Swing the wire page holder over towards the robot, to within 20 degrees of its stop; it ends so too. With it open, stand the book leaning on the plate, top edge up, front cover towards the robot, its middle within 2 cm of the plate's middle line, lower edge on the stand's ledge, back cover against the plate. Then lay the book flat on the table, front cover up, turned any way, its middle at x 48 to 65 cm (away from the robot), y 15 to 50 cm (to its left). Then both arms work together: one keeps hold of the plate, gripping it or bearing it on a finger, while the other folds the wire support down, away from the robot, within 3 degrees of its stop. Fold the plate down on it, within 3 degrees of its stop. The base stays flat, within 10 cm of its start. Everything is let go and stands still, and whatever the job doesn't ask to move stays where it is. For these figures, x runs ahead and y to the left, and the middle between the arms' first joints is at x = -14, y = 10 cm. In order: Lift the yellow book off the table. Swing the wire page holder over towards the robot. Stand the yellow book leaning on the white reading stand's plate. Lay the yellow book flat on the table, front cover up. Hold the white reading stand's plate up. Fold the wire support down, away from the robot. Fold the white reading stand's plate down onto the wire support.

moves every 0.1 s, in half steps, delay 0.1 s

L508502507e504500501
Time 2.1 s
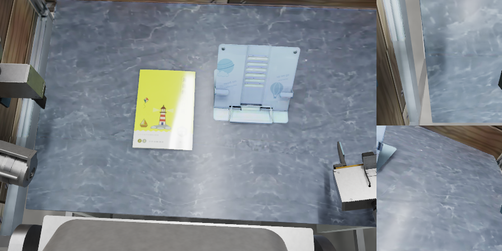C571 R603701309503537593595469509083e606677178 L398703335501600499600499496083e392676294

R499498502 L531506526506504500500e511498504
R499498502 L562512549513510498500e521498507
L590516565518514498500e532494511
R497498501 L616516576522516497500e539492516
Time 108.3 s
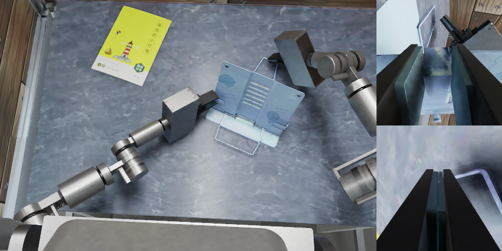C571 R563729384457576548550565442000e606670286 L519723348581520555509403522017e417694262

R520428435501494498500
R525434426501494498500
R524430424500492500500
R527432422498492499500
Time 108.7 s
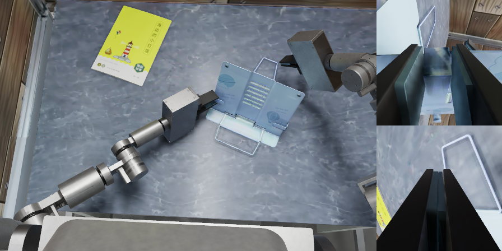C571 R568713370456577546554563444000e619672279 L519723348581520555509403522017e417694262

R524430424501492498500
R523432426501492498500
R523434426498494499500
R525432426498494499500
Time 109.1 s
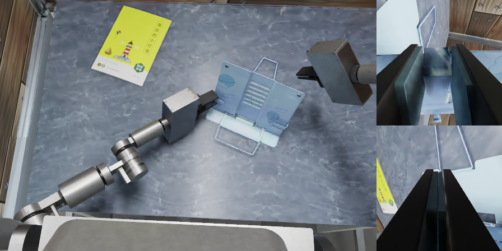C571 R573698352454578542558562447000e630671273 L519723348581520555509403522017e417694262

R526430424501492498500
R516462459
R504492493
hold
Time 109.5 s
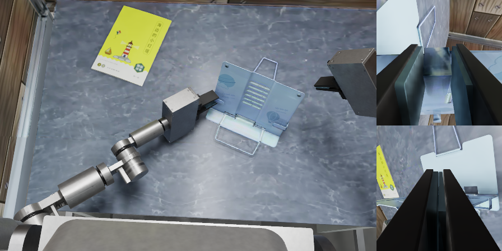C571 R578688341454579541560562449000e637669269 L519723348581520555509403522017e417694262

hold
L504500506490500505490
L506500513477500511490
L507498515475500512490
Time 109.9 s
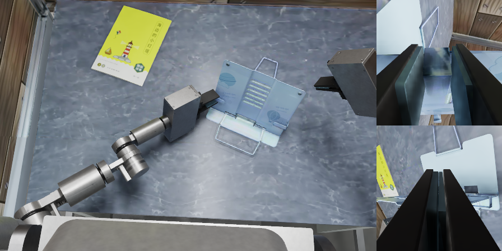C571 R578688341454579541560562449000e637669269 L519723349581526553512405528016e418693264

L507498515475500511490
L507498515475500511490
L507500515475500511490
L507502515475500511490
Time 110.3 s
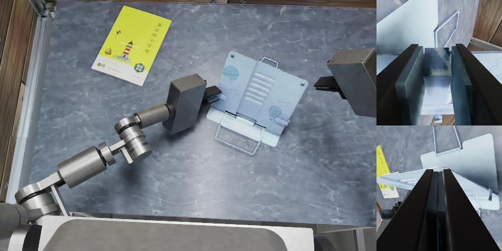C571 R578688341454579541560562449000e637669269 L521724351577543546521414546016e418689274

L507502515475500512490
L507502515475500512490
L506504515475500511490
L505500510487500506490
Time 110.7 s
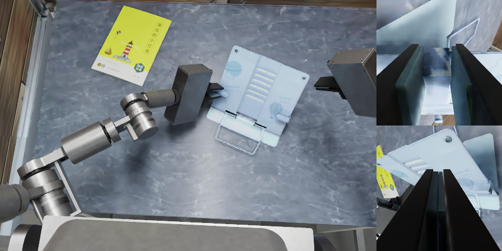C571 R578688341454579541560562449000e637669269 L522725354573559536529427562016e421682285

L502496505
L500498500500500500529
L500498500500500500529
L500500500500500500517
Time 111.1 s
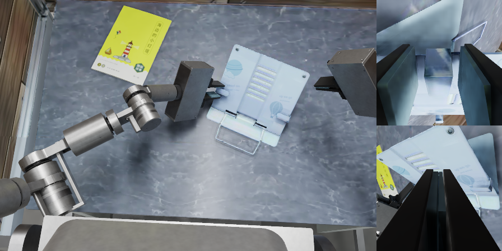C571 R578688341454579541560562449000e637669269 L522726355571562533530430565035e423679289

hold
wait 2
L489488494
L476478490
L472476488
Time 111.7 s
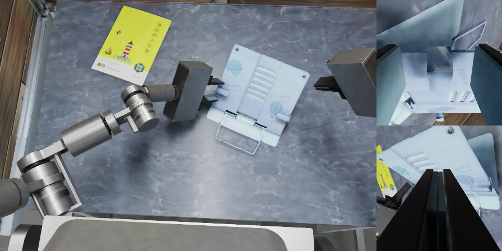C571 R578688341454579541560562449000e637669269 L520725354571562533531431565044e421679288

L472478488
L486488493
L496498499
hold
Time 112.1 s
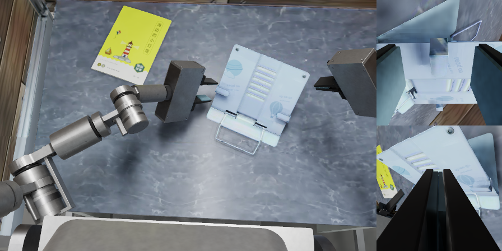C571 R578688341454579541560562449000e637669269 L516721352571562533531431565044e416682287

hold
L499492497e499502496
L494474494e498506493
L487450489499500497500e497508490
L478434484e496510488
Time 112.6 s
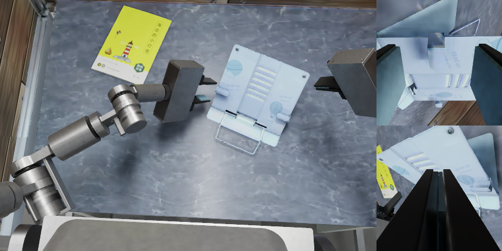C571 R578688341454579541560562449000e637669269 L515717351571563533531431565044e416682286

L465428484e496510486
L457430483e496510486
L457438483e496508488
L462452487e497506490
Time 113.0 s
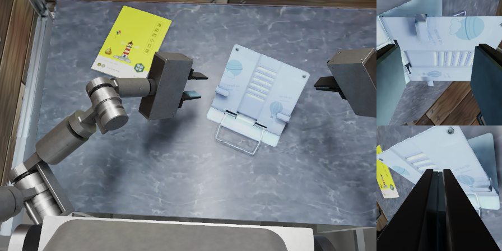C571 R578688341454579541560562449000e637669269 L507702347571562532531431566044e415684284

L475470493e498504493
L491488497e501502498
hold
hold
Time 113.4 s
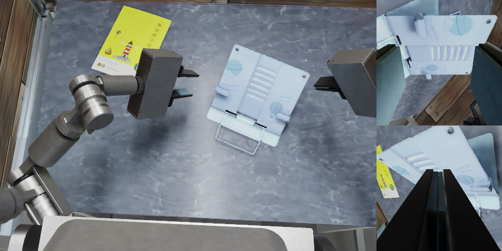C571 R578688341454579541560562449000e637669269 L503697345571562533530431566044e415685282

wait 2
R487520513e489508502
R459564539499502502500e465524505
R441598549e449534506
R451584532e456526504
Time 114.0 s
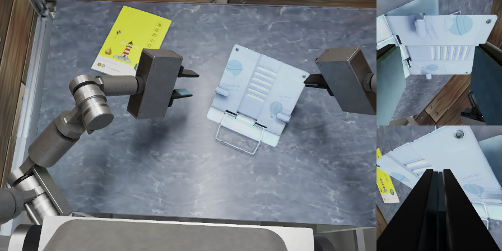C571 R572696347453578542558563448000e633671270 L503697345571562532530431566044e415685282

R478538509e480512502
R496508499
hold
hold
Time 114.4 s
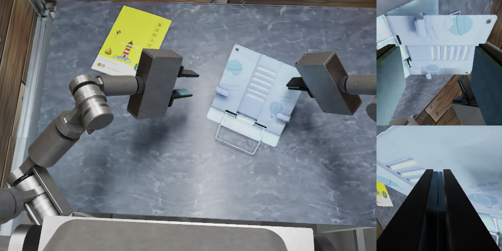C571 R567705349453579540559562448000e628674270 L503697345571562533530431566044e415685282

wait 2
R504508508501500498490
R507518517
R504514512
R505512510
R507516515501502498500
